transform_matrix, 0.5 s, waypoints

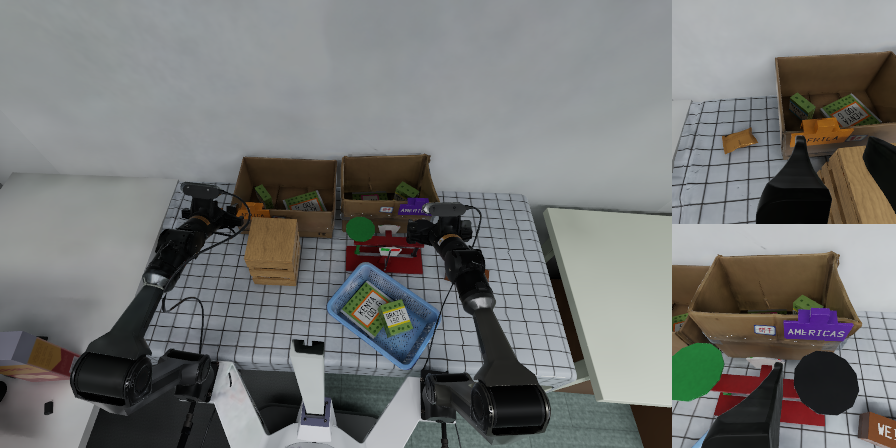R 362 -257 259, 80 9 -59, 12 -99 0, 100. L 361 267 267, 82 -7 -57, -9 -100 0, 48. Camera -155 -40 1026, 54 3 -84, 7 -100 2
right matrix: 0.585 0.118 0.802 0.362 0.072 -0.993 0.094 -0.257 0.808 0.003 -0.590 0.259; gripper: 0.100
left matrix: 0.567 -0.086 0.819 0.361 -0.051 -0.996 -0.070 0.267 0.822 -0.002 -0.569 0.267; gripper: 0.048

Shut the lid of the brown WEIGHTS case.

right matrix: 0.568 0.124 0.814 0.361 0.073 -0.992 0.101 -0.256 0.820 0.002 -0.572 0.267
left matrix: 0.575 -0.085 0.814 0.362 -0.050 -0.996 -0.069 0.267 0.817 -0.002 -0.577 0.266
